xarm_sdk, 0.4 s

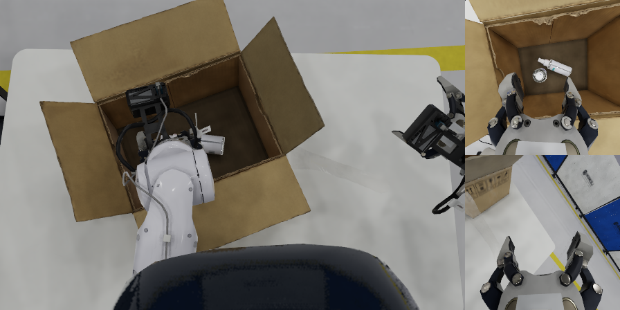R 549 -319 260, 79 46 -41, 61 -61 51, 107. L 536 120 180, 54 13 -83, 21 -98 -2, 83. Camera 247 17 1089, 27 -2 -96, -6 -100 0
right.set_servo_cartesian([549.3, -318.7, 260.0, 128.6, -49.3, 88.8])
right.set_gripper_position(850)
left.set_servo_cartesian([536.1, 119.8, 180.2, -178.3, -33.7, 10.9])
left.set_gripper_position(657)

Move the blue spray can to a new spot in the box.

right.set_servo_cartesian([549.4, -318.7, 260.1, 128.5, -49.3, 88.8])
left.set_servo_cartesian([531.9, 131.1, 172.3, -180.2, -31.6, 15.5])
left.set_gripper_position(634)
